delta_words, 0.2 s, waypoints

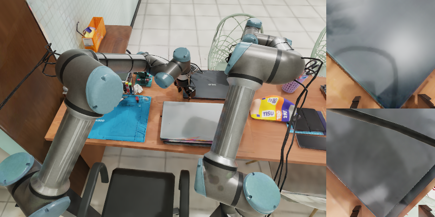R 448 867 973, -6 100 -7, -67 1 74, 73. L 121 863 776, 13 98 11, 67 0 -75, 73. Camera 887, 0 79 62, 100 0 0

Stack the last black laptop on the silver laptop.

R right 2 down 8 near 1 tipaway 0 close 2 L down 10 tipaway 0 close 1
